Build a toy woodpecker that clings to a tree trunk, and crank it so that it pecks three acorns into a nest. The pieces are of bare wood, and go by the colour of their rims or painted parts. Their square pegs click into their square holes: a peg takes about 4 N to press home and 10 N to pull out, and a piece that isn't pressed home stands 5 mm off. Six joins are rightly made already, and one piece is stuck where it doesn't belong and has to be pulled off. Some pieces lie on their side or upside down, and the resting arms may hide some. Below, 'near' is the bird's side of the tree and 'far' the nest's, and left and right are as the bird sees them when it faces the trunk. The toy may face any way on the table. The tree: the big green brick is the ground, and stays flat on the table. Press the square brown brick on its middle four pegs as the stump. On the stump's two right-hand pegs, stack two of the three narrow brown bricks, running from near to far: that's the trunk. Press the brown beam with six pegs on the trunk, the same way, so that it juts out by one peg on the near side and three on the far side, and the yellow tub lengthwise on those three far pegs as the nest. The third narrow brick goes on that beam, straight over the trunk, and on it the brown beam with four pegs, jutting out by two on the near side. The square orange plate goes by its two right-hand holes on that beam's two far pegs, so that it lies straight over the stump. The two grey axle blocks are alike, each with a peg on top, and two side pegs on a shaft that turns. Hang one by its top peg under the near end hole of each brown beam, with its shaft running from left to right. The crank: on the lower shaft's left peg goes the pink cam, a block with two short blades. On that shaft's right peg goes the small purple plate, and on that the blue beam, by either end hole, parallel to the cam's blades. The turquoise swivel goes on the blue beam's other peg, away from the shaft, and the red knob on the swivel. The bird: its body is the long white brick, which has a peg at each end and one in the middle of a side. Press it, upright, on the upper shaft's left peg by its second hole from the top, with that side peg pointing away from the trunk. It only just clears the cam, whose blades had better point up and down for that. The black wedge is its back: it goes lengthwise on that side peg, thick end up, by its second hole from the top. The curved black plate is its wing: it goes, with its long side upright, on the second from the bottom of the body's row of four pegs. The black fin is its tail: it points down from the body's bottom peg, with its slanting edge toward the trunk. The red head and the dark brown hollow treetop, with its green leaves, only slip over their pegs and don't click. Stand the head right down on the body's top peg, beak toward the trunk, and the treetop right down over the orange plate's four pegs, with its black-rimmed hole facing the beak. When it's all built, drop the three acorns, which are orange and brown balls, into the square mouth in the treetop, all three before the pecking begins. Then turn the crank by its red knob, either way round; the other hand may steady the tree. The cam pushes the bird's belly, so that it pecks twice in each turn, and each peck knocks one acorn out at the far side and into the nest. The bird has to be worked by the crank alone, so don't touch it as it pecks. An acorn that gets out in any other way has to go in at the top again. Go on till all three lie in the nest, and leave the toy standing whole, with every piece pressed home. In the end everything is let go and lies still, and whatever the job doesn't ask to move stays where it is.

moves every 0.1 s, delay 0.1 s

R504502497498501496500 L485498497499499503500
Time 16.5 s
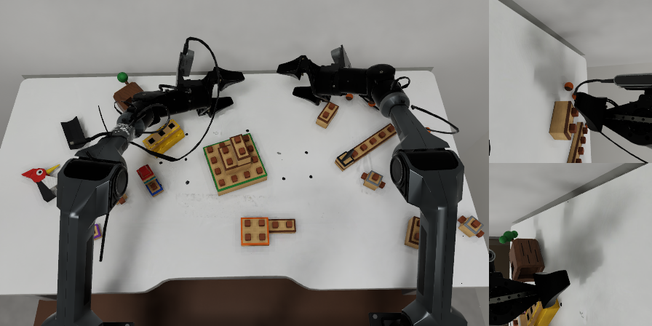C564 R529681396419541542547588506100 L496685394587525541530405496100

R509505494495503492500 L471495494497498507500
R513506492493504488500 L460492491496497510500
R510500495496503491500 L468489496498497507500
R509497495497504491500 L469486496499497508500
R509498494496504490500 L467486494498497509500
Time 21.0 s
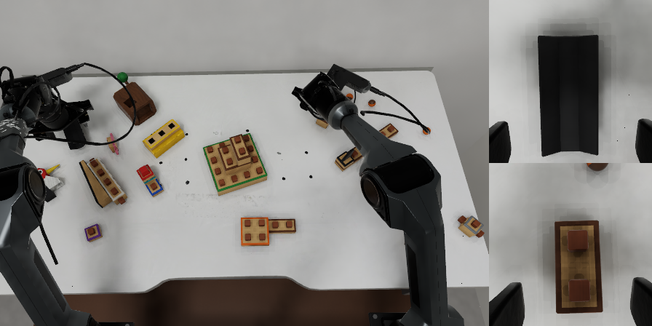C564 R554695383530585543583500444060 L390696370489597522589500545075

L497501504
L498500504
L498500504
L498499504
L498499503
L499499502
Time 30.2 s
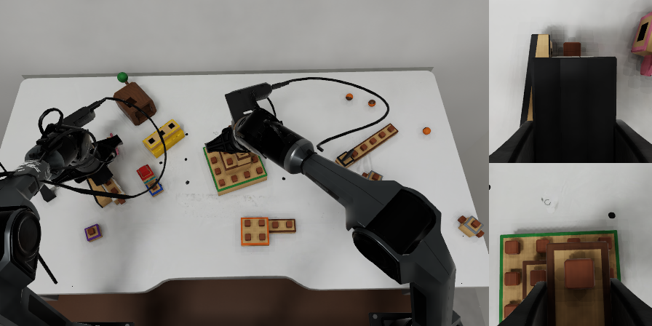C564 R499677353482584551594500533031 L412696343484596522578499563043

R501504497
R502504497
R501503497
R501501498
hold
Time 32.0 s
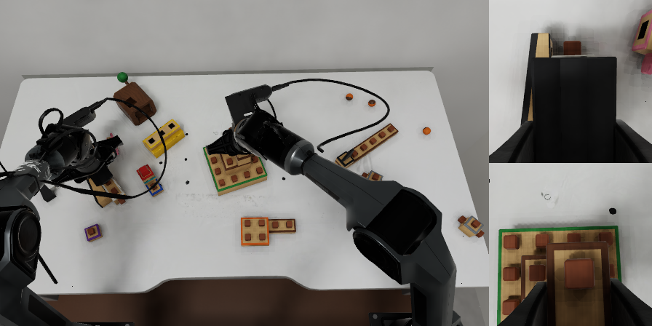C564 R499678352482585550594500534031 L412696343484596521578500562043

R501504500498501498490 L501504499498500500490
R501505500 L501504499498500500490
R501506501 L500504499
R500508502 L500504499
R500508501 L500505499
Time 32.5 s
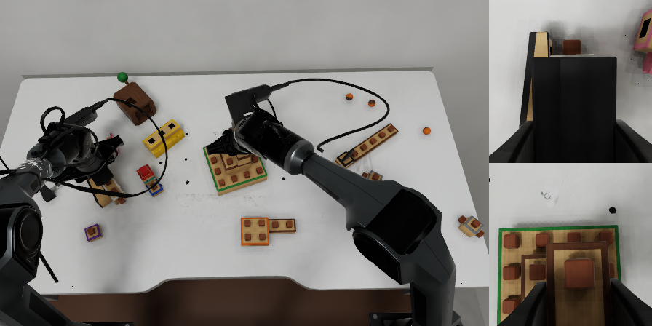C564 R499678352483585549594499534031 L412697343484597520579501562043

R500507501 L500505500500499500490
R500506501 L500504501
R500506501 L500502501
R500506501
R500506501
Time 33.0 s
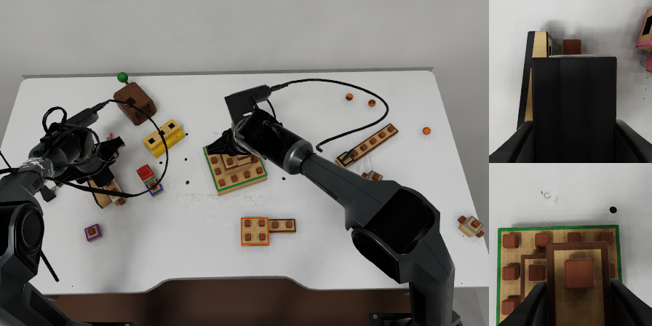C564 R499678352483585549594499534031 L412698343484597518578501562043

R501505500
R501505500
R500503500
hold
hold
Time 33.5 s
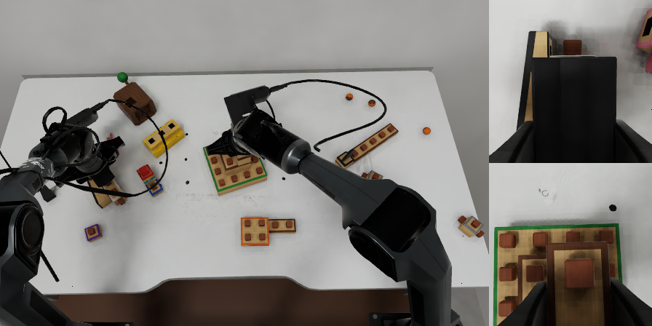C564 R499680353484586549594499533031 L412698343484597519578501563043

hold
R505514495497500498490 L500510493497500500490
R510528490494501495490 L501519487493500499490
R510530489493501494490 L501521485493500499490
R514542484490502491490 L501525479490499499490
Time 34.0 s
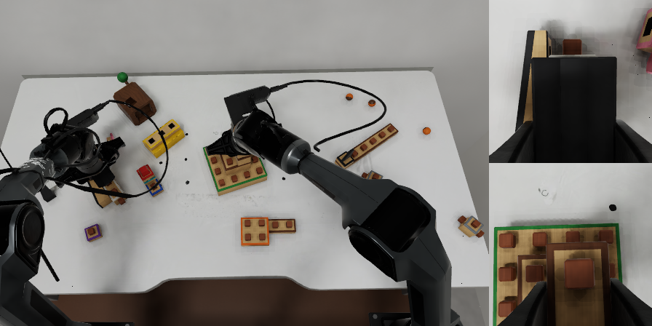C564 R499680353484586549594499533031 L412699343484597519578501562044

R519554480486502488490 L501529473488499498490
R519556479486502488490 L501530472488499498490
R516561480486501489490 L501528474488499498490
R514568480487501489490 L501528476487499498490
R514567480487501489490 L501528476487499498490
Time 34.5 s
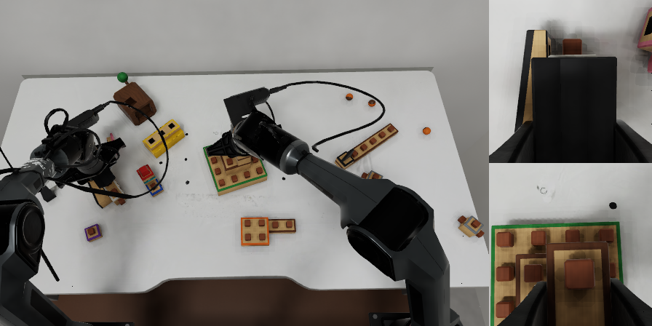C564 R499681353485586548594498533031 L412699343484597519578501562044

R514564481486501490490 L501528476487499499490
R515562481485501490490 L502528475487499500490
R516561481486501491490 L502528474487498500490
R517562480486501491490 L501529474488499500490
R516562480487501491490 L501528474488499499490
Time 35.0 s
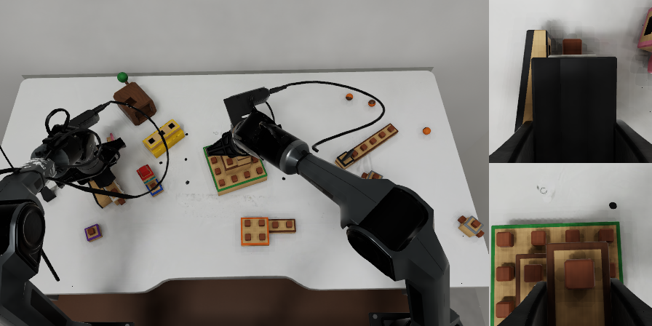C564 R499681353485586548594498533031 L412699343483597519578501562044

R515561479488501491490 L501528475488499498490
R515562479487501490490 L500517482491499498490
R515563480486501490490 L500506490495500499490
R512549484489501492490 L500500493497500499490
R510533488492500494490 L499495496498500499490
R508524491494500495490 L499490500500500500490
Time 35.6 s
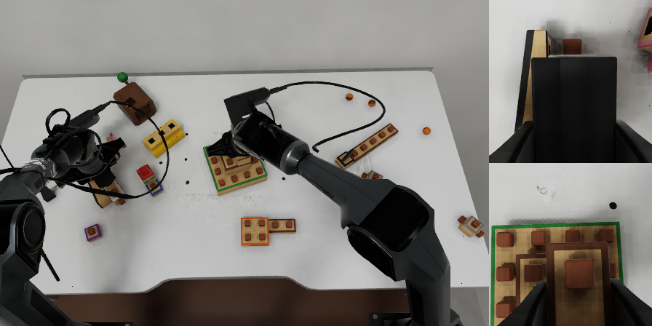C564 R499681353485586548594498533031 L412699343483597519578501562044

R508526491494500495490 L499489500
R506518493495500496490 L499491500
R505511495497500498490 L499491501
R504506496 L499492501
R503502497498500499490 L499492500
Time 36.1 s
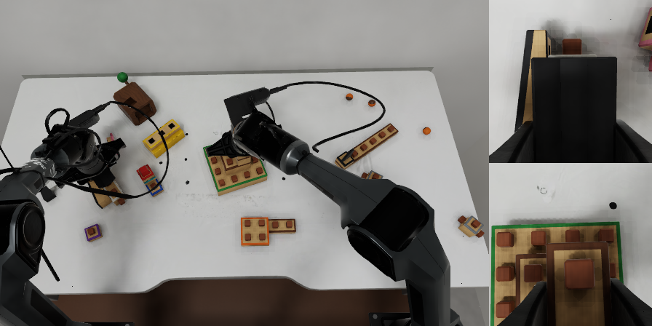C564 R499681353485586548594498533031 L412699342483597518578502562044

R502499498499500499490 L499492500
R501496499500500500490 L499493500
R501494499 L499493500
R500491500501500501490 L499493501
R500489500 L499494502
R500489500 L499496502
R500490500
R500492501
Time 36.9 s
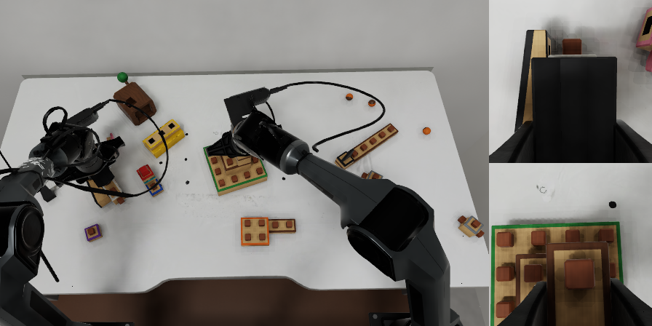C564 R499681352485586548594498533031 L412698342483597518578502562044

R499492501
R499492501
R499492501
R499492501
R500492501
R500492501
R499492501
R499493501
R500493501
R499493501
R499494501
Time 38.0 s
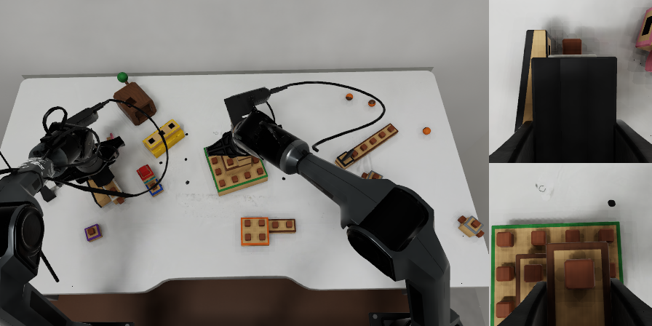C564 R499681352485587548594498533031 L412698342483597518578501562044

R499494501
R499495501
R498495502
R498496502
R498497501
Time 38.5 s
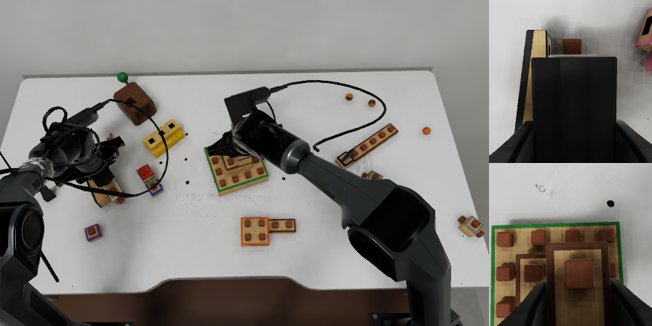C564 R499680352485587548594498533031 L412698342483597518578501562044

R499498501
R499498501
R499499501
hold
hold
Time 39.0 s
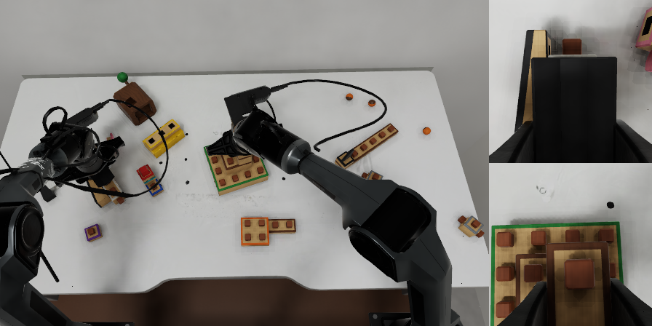C564 R499679352485586548594498533031 L412698342483597518578501562044

hold
hold
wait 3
R500505500 L500505500
R500509500 L500509500
R500509500500500500515 L500508500500500500516
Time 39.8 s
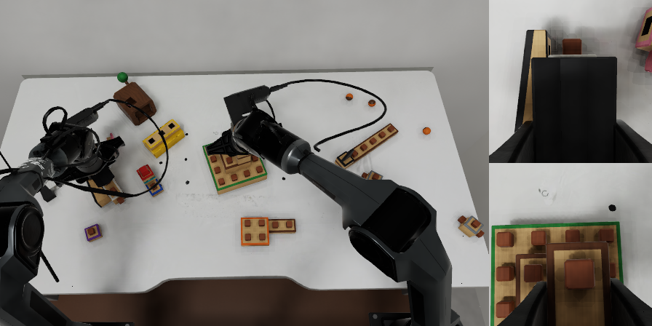C564 R499679353484586549594499533031 L412698343484597519578501562044

R501508499500500500515 L500508499500500500516
R502507499499500499513 L500507498499500500514
R505512497498500497500 L500507497
R507517496496500495500 L500507496
R507518495496500495500 L500507496
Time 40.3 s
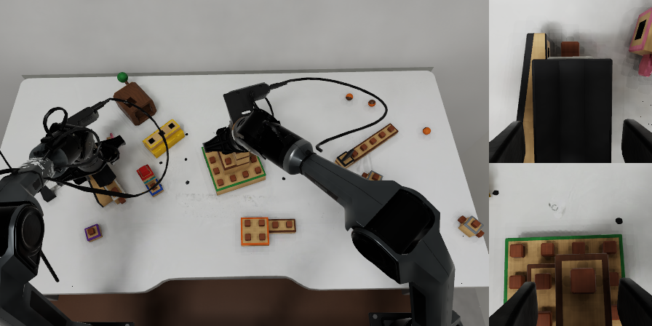C564 R497677354480583552594502534045 L412698344484597521579500562058

R506517495496500495500 L499507496
R509501488496500495500 L501487494
R512483482496501495500 L504467493
R518469478497506496500 L504456496502499500500
R522460476499510499500 L505452501506499498500
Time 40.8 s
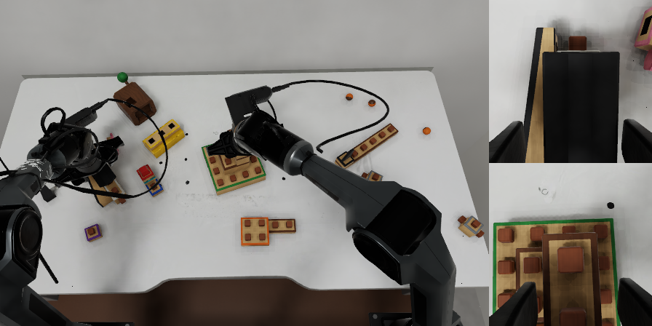C564 R500676351485586549595498533045 L412695342483597519578501563058

R532471481500517500500 L505463513510499497500
R541485486500522500500 L503473522513499496500
R544498491499525500507 L500480524513498496500
R544504494499526500507 L498482526513498496500
R544506497500527500506 L498484519509499497500
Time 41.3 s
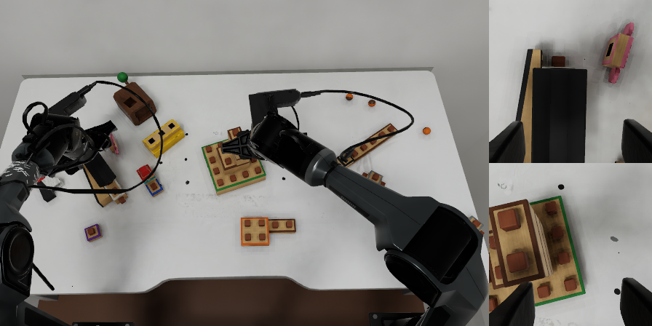C564 R512668344497586551600498509049 L413684346486594530576491565058

R543506498500527500500 L500488512506500499500
R542507499500527500505 L501492506503501499500
R541508500500527500500 L501493505
R541509500500527500500 L501494504
R541510499501527500500 L501493504
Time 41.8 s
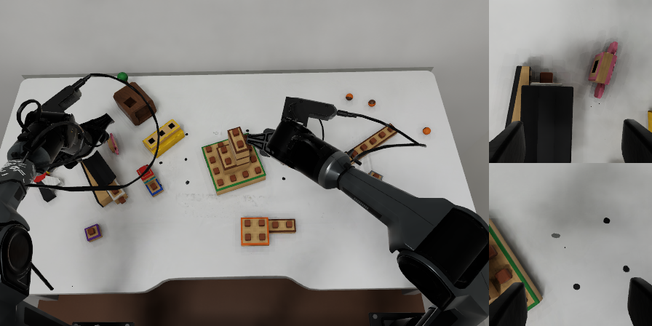C564 R527672344514586549597499474057 L412682349487593534575487565058

R541511500501527500500 L501494503
R541512500500527500500 L501495503
R541514501500526499500 L500497501
R541517500500526499500 L500498500
R540521501499525498500
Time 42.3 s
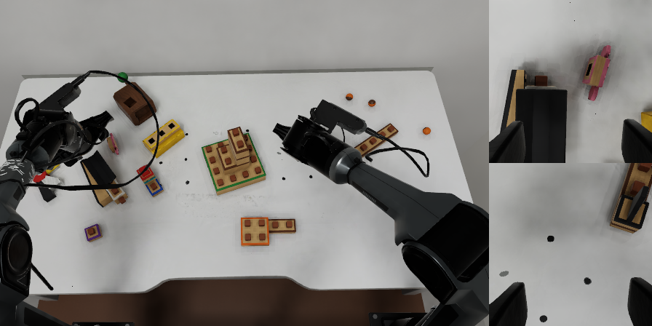C564 R542676345529586543581501442057 L412681350488593535575486564058

R536522501499522498500
R529519500498517498500
R523517500498513498500
R518515500498511498500
R516514500499509498500
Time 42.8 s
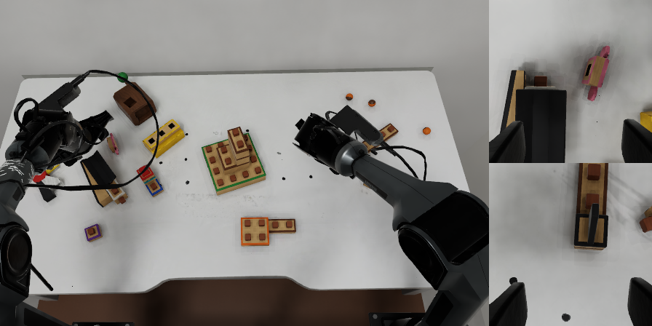C564 R552683346539586534565501424057 L412681350488593536575485564058

R514513500499508498500
R512511500499506498500
R510511501499503499500
R508511501
R507511501
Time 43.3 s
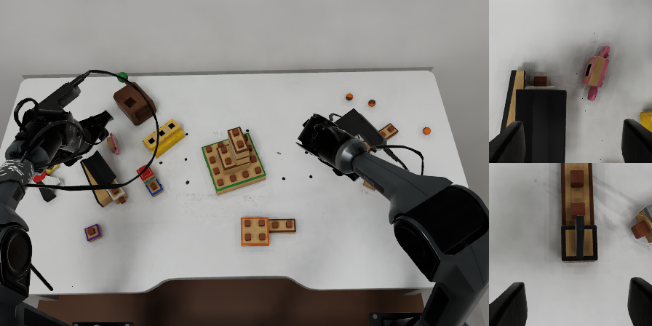C564 R556687346542585531558501419057 L412681350488593536575485564058

R506511502499501499500
R505508501
R504506500
R503504500
R503503500
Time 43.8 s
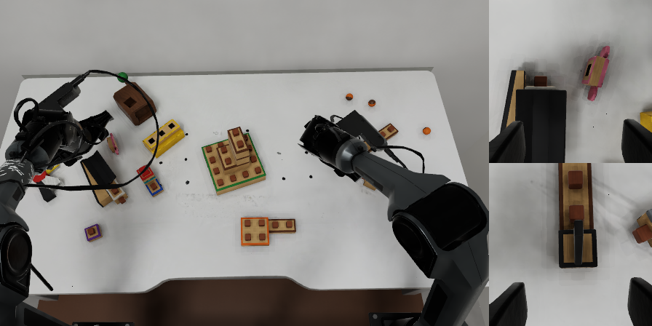C564 R557689347542585530558500419057 L412681350488593536575485564058

R503503499
R503503499
R502503499
R501502500
hold
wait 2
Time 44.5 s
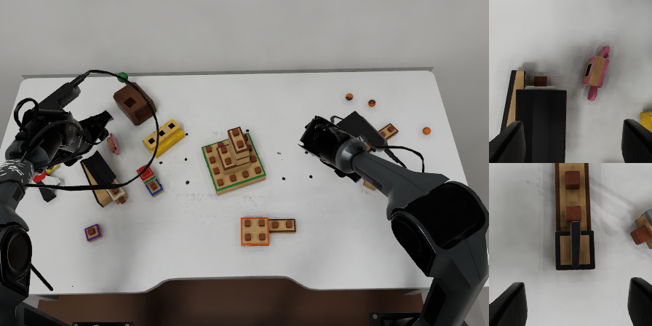C564 R558690347543585530558499418057 L412681350488593536575485564058

hold
R503506502
R507513505
R510519506
R510521506
R506515504
R505512504
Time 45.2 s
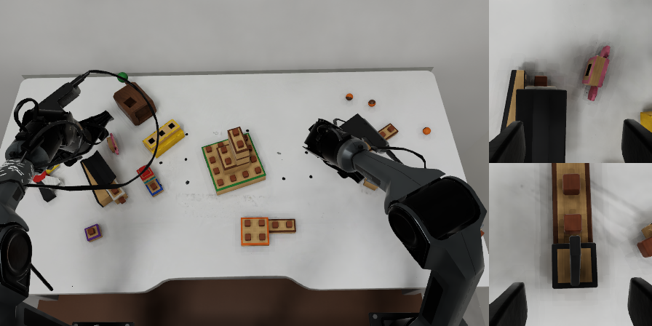C564 R561696349543585529558499418057 L412681350488593536575485564058

R504511504
R505511504
R504508502
R503507502
R503507502
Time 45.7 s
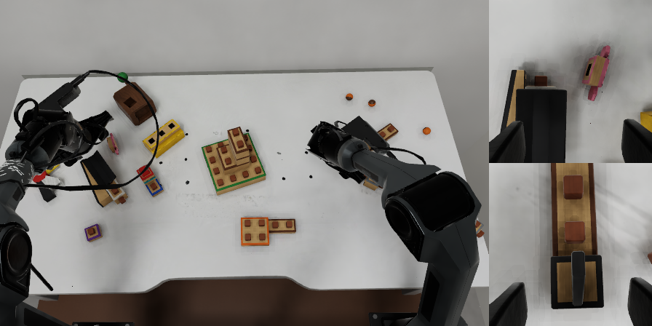C564 R563700350543585530558499418057 L412681350488593536575485564058

R503508502
R504508502
R503508501
R502505501499501500460
R501503500499501500460
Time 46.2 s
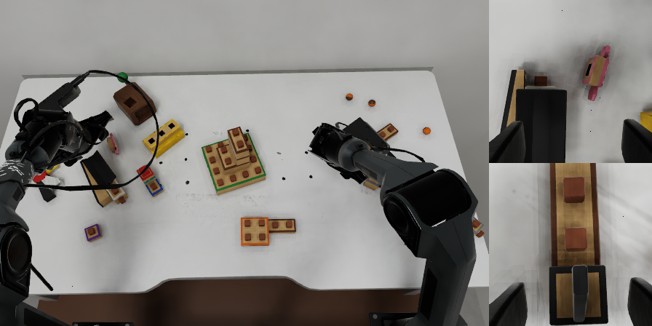C564 R564702351543585530558499418057 L412681350488593536575485564058

R500501500500501500460
R499499500500501500470
R500499500500501500470
R499499500500500500470
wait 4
R500490500500501501490 L513493495500501496500
R500481500501501502490 L525485490499502491500
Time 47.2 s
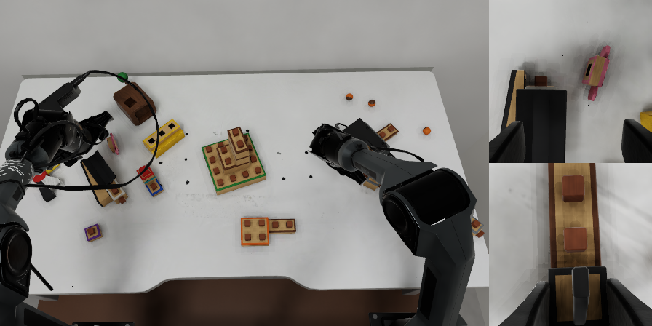C564 R564703351543585529557499418030 L412681350488593536575485564058

R500473499 L533480485498503488500
R495460494504500509490 L544475480497505484500
R490450489506501516490 L551471478497506481500
R484449483508501521490 L554469477497507478500
R479454479508500524490 L554468478497507477500
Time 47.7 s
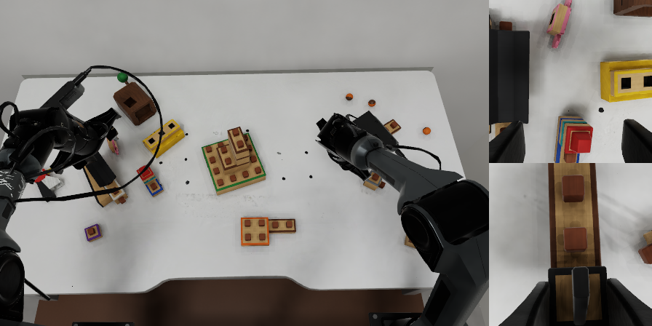C564 R562691349535589531555508417030 L426672344507593535573471562058

R477460477508499524490 L552468479497508477500
R475462478509498525490 L550468479497508477500
R476463479509498524490 L549469480497508477500
R476463480510498524490 L548469480497508476500
R476463480510498524490 L547469480497508476500
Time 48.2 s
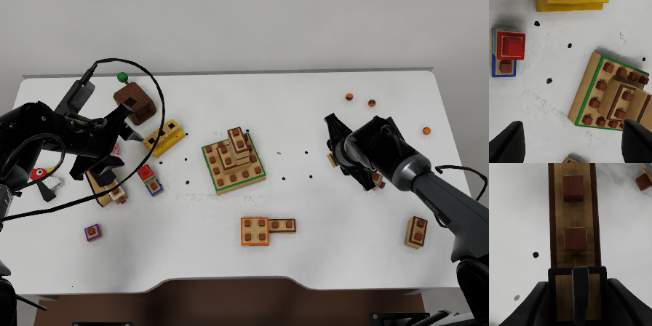C564 R554675339506592539547532418030 L445660336538587530564451559058

R475463480511499524490 L546469480498509477500
R475463480511499524490 L545469480498509477500
R476463480512499525490 L545469479497509477500
R476462480512498525490 L546471477496510476500
R476461481513499524490 L546471476496510476500
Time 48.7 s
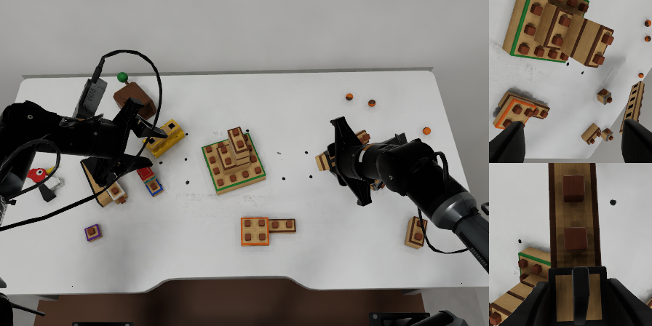C564 R545662330476584548533554422030 L462648330566571525550434556058

R476460481513499524490 L547471475496511476500
R476459480513499524490 L547470476496511477500
R476460480512498523490 L546471477497510478500
R477461481512498522490 L544472477497510479500
R483468486510499517490 L536477481498508483500
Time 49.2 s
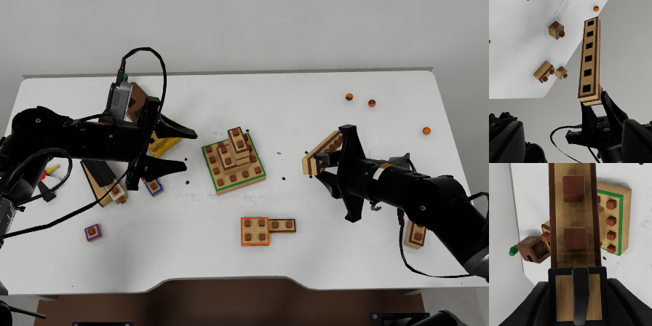C564 R536649321453568556515569429030 L478639324585551516535424555058

R484467485510499517490 L535478481498509484500
R483465483510499517490 L536479481497510484500
R486469486509499514490 L530483484498509487500
R488471488508500513490 L528486486497508488500
R490474490507500512490 L526490488497508490500
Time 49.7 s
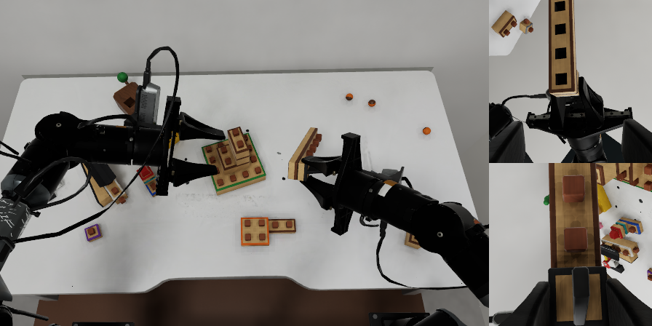C564 R527637313436549560499577436030 L493629318595531507522419554058

R492476491506500511490 L524493489496507491500
R493478492506500509490 L522495492497506492500
R495481494505501508490 L520497494497505493500
R496483495505501507490 L518499495498504494500
R498486497504502506490 L515500497498504495500
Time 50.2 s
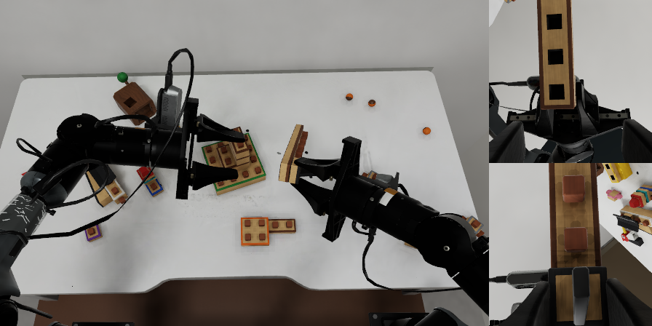C564 R523630309430538560492579440030 L502626314598521500517418555058

R499487497504501505490 L513502498499503497500
R500487497503502505490 L512502498499502498500
R500487498504501505490 L512502498
R500487498504501505490 L512502499
R501488499504501503490 L511502499
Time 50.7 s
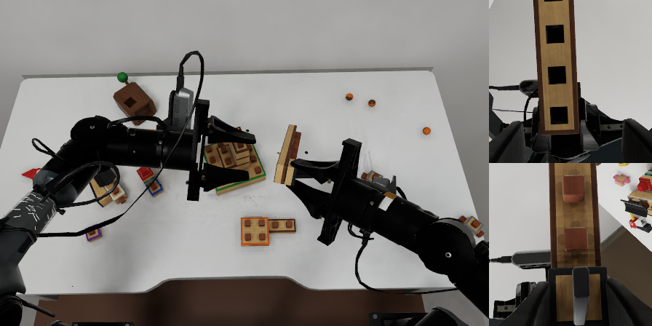C564 R521627307427534559488579440030 L506627314598518499516418556058

R502491500504502503490 L508502499
R503492501504502502490 L505501499
R503492502504503501490 L504500499
R504493502503502501490 L504500499
R504493502503502502490 L504500499
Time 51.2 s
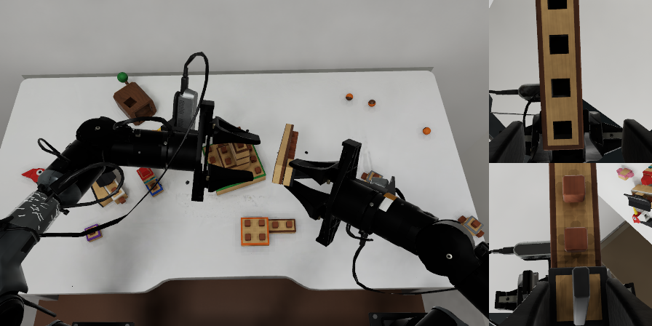C564 R520626307426533559487579440030 L507627314598518499516419556058

R503494501503502501490 L503500499
R502496501 L502499499
R502499501 L501498499
L501498499
L500499498
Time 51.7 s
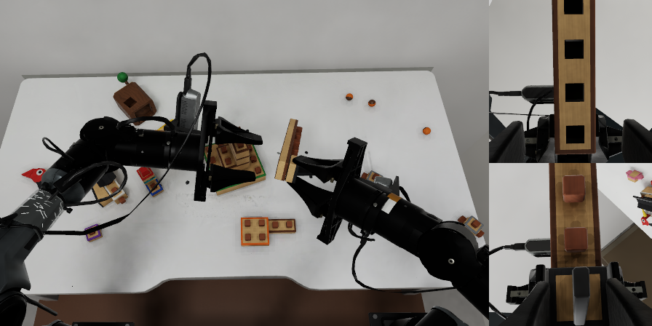C564 R521624307428530562485580443030 L508627314598518498516419556058

hold
hold
hold
hold
hold
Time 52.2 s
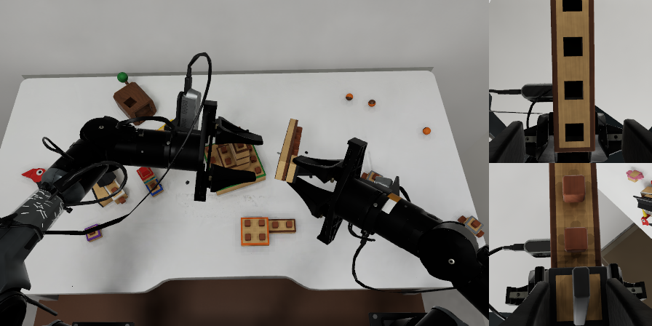C564 R521624307428530562485580443030 L508627314598517498516419556058

L508500500499501500500
L516500500
L515500500
L514501503
L513502505
L513502505
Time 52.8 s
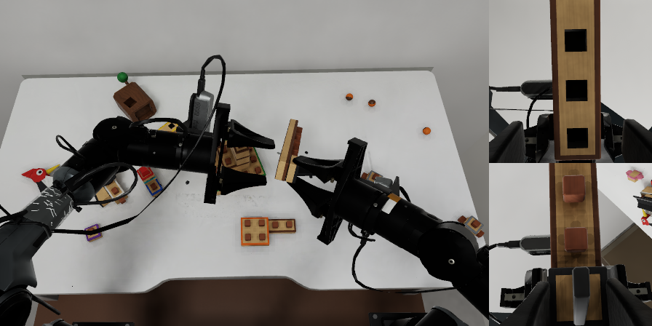C564 R522625307428530562484580443030 L513627312598517495517419556058

L509501505
L507501505
L507501505
L509501504
L509502504
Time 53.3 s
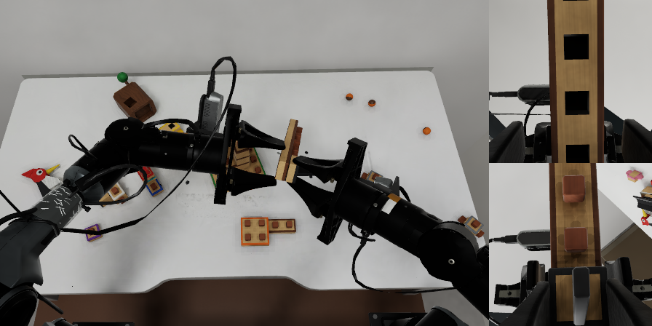C564 R521625307428530562484580443030 L517628312598517495517419556058

L508501504
L505501505499498500460
L503500505499498500460
L501500505500498500460
L501501504500499500470
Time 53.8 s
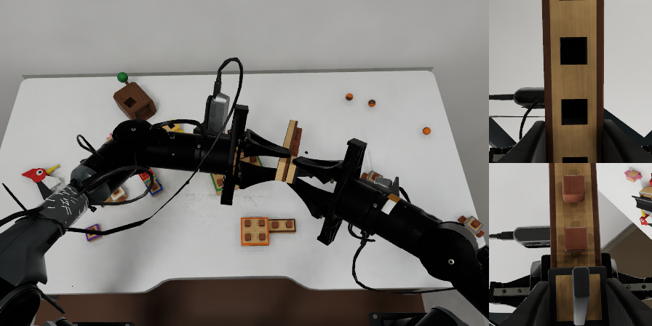C564 R521625307427531562485580442030 L519628312598517495517419556031

L501501504500499500470
L501501504500498500470
L501501504
L500501504
L500500503
L500500503
L500500502
L500500502
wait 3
R501499501 L498501506500498501490
R502498501501501500490 L496502510500497501490
R502498502502501500490 L493502514500495501490
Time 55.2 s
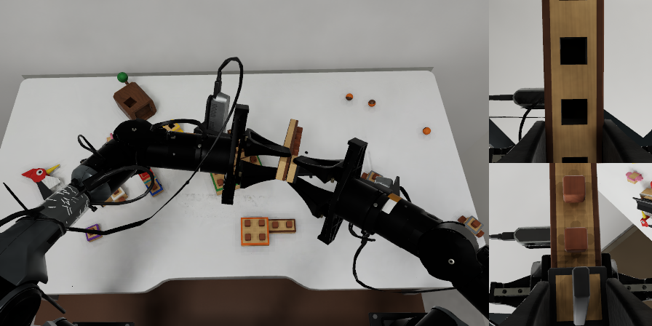C564 R522625307428530562485581443030 L519628313599516495516419556031

R503498502 L491503516500494501490
R503497502502501500490 L489503519500493502490
R503498502 L489503519500493502490
R503498501 L488505520499493504490
R503497502502501499490 L486506523499494506490
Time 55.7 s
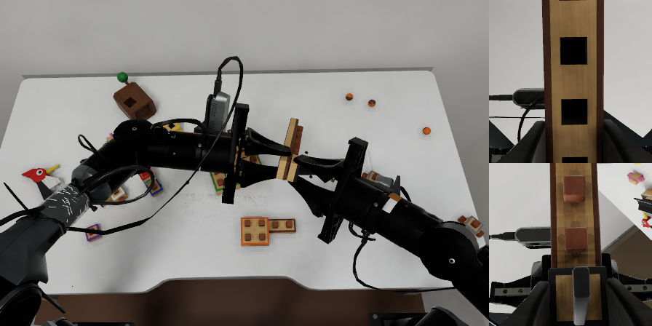C564 R522625308428530563485581444030 L519628313599516496516419556031

R503498502 L485506523498494506490
R503498501 L485506524502490504490
R502498501503500499490 L484505525505487501490
R502498500503500498490 L484506524501487499490
R502499501503500498490 L485506523496489498490
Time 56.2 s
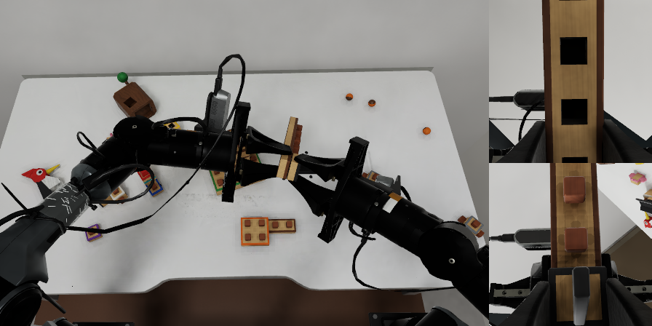C564 R522624308428530563484581444030 L519628313598518496517419556031

R502498501 L486505522498493499490
R503498501 L486504521503496500490
R502498501 L486505522501494502490
R502498500 L485505523499492504490
R503498500 L485505523499491504490
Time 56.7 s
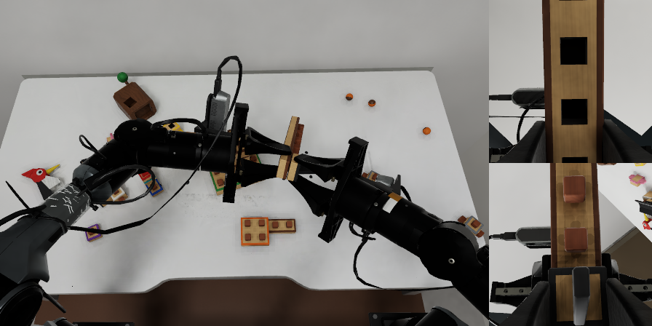C564 R522624308428530563485582445030 L519628313599515496515418555031

R502498500 L485505523499491503490
R502498500 L485505522500491503490
R502498500 L485505522500491503490
R503498501 L485505523500491503490
R503498501 L485505523500491503490
R502498500 L485505523500491503490
R502499500 L485505522500491503490
